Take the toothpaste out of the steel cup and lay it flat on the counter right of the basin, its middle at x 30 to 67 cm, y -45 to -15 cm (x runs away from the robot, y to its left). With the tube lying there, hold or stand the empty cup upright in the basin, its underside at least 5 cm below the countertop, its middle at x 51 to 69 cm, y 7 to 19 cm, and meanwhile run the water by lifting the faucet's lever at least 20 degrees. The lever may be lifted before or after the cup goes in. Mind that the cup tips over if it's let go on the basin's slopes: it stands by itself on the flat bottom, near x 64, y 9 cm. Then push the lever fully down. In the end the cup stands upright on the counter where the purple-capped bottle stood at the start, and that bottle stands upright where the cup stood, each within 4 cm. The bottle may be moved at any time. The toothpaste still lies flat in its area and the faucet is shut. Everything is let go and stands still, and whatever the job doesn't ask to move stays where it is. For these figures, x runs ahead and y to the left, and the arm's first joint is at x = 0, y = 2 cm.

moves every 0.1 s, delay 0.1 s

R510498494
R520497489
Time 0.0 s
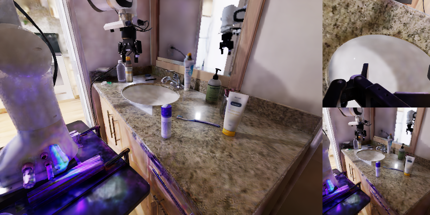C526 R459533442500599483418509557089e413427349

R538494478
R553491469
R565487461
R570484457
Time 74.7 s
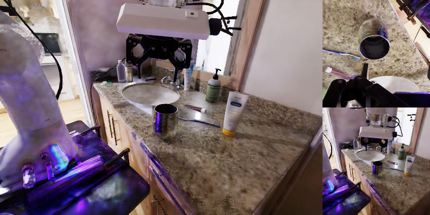C526 R497527344495594534400494502088e385436310

done
